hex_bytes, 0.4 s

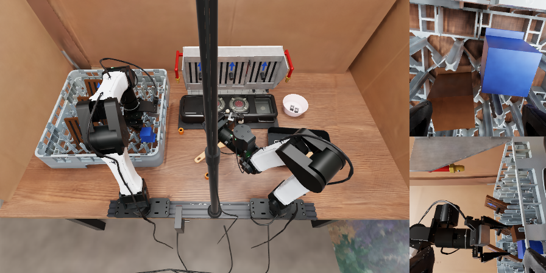R -4 673 484, -72 1 70, 1 100 -1, 65. L -276 749 524, 3 100 -5, 12 -6 -99, 69. Camera 880, 0 86 52, 100 1 0

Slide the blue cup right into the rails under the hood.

8008008008008008004008558937D48038058AC34D
